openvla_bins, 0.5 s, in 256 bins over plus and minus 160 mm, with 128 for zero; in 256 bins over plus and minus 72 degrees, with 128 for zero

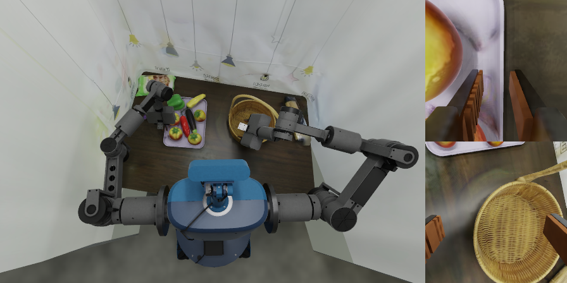R 135 -55 1001, -31 -13 94, 36 -93 -1, 68. L -258 -70 1212, 0 57 82, -100 -5 4, 18. Camera 1173, 1 -32 -95

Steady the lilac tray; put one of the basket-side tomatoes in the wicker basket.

35 138 179 123 118 105 255 126 132 142 127 128 127 45
